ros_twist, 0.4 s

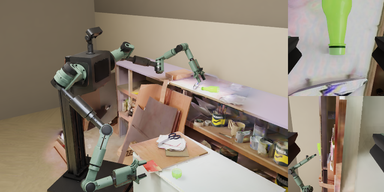R 514 -415 0, 65 76 0, 1 -1 -100, 75. L 670 572 252, 52 -17 -84, -31 -95 0, 75. Camera 938 -1615 903, -32 88 -34, 94 34 0

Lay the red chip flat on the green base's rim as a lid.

right_twist: {linear: {x: 0.001, y: -0.001, z: -0.003}, angular: {x: 0.00, y: -0.01, z: 0.01}}
right_gripper: {position: 0.002}
left_twist: {linear: {x: 0.000, y: 0.000, z: 0.000}, angular: {x: 0.00, y: 0.00, z: 0.00}}
left_gripper: {position: 0.075}
